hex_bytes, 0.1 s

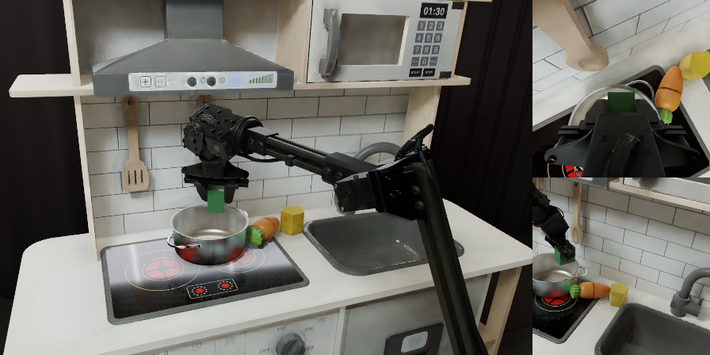R -64 291 660, 5 86 51, 100 0 -10, 26. Camera 384, 2 37 93, 100 -4 0

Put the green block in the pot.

800800800800800800C32
